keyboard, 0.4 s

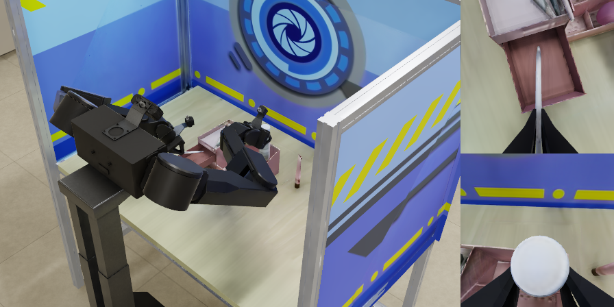R 122 1350 1756, 53 57 62, 76 1 -65, 38. L -175 1395 1730, 41 88 22, 46 1 -89, 5. Camera 1513, 0 63 78, 100 0 0

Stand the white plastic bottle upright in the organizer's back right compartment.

R> f40 w1 x7 L> d19 f7 w13 x5
